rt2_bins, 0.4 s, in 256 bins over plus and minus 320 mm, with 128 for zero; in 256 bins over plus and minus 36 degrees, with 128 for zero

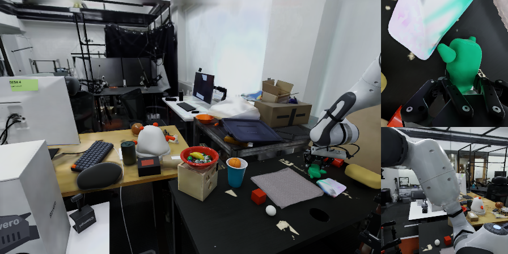R 467 -485 36, 5 -12 -99, 88 47 -1, 44. Camera 239 595 597, 72 -60 -35, -64 -77 0

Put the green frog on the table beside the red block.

0 131 136 146 128 128 128 241
